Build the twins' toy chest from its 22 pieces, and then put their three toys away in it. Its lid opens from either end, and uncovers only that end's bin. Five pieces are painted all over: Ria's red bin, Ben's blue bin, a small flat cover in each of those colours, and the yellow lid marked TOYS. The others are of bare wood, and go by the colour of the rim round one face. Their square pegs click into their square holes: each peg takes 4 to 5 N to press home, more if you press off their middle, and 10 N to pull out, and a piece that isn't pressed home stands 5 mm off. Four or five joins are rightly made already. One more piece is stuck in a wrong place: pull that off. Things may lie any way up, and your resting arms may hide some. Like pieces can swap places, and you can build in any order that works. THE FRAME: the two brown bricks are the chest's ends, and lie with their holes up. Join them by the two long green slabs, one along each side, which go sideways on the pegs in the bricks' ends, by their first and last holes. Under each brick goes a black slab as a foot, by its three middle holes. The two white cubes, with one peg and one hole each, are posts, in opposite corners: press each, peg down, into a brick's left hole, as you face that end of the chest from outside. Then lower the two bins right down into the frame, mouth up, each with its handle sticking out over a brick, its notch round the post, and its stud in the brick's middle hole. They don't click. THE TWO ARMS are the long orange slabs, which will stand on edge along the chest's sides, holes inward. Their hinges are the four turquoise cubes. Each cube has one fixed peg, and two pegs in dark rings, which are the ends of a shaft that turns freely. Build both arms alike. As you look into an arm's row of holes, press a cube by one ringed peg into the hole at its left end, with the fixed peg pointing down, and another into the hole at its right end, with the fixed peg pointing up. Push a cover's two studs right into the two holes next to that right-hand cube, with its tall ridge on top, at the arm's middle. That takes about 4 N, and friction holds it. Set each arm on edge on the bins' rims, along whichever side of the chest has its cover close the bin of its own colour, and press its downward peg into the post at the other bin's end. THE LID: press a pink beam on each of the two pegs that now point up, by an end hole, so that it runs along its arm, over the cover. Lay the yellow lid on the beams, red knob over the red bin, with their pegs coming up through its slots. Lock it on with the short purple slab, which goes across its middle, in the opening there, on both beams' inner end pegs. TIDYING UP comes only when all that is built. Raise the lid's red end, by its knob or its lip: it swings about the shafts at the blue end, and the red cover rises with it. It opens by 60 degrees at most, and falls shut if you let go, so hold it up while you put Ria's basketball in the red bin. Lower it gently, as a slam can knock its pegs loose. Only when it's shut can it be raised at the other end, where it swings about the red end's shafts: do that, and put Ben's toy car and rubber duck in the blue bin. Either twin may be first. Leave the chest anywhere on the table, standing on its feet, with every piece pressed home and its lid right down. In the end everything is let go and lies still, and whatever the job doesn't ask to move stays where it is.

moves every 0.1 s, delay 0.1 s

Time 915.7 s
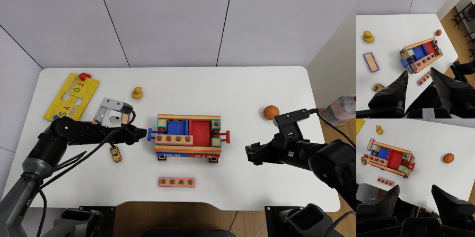C567 R552658295473588538595517527082 L464661313558575532580454462055

L483489513498476490500
L482489513498475490500
L480491513498475490500
L478491512499475490500
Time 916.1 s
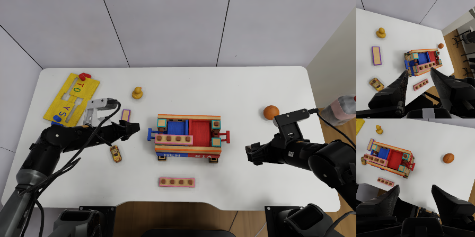C567 R552658295473588538595517527082 L458659315556571544582444486055

L476493512499475491500
L475493513500475492500
L472495513500474492500
L470496512501474493500
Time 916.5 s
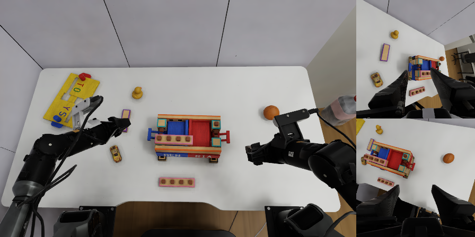C567 R552658295473588538595517527082 L450659317548567556578437509055

L467497511501474494500
L464498511501474495500
L460500511502473497500
L457502510503473499500
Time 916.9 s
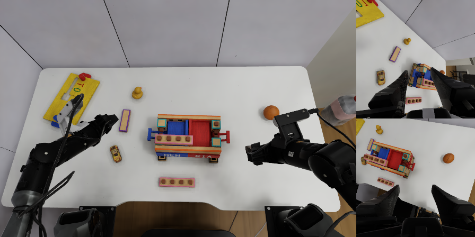C567 R552658295473588538595517527082 L440660319535565567568433530055

L455503509503475502500
L457502508504479504500
L463501506504483505500
L469499505504487506500
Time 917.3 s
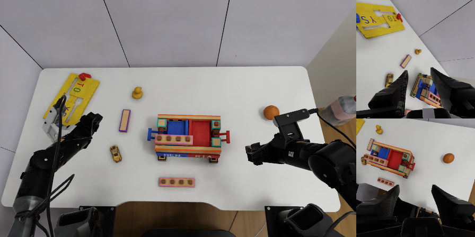C567 R552658295473588538595517527082 L427663320516565574559433546055

L474498505503489506500
L478497505503491506500
L481497504503493506500
L484496504503495505500
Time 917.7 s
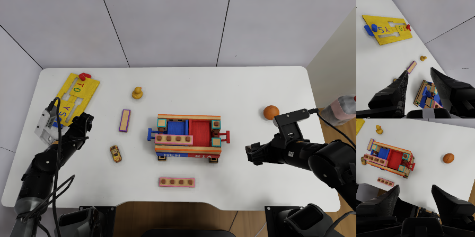C567 R552658295473588538595517527082 L419664320504565576557436552055

L486496504503496504500
L486496504503496504500
L486496504502496504500
L487496505502495504500
